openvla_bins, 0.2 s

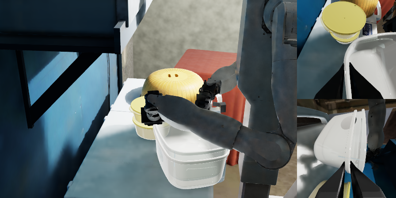R 221 75 1632, -35 59 -72, -8 -79 -61, 14. L 26 94 1520, 4 39 92, 100 -7 -2, 13. Camera 916, 0 -90 -43

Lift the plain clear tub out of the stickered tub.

129 128 127 127 127 127 0 128 127 127 128 128 128 0
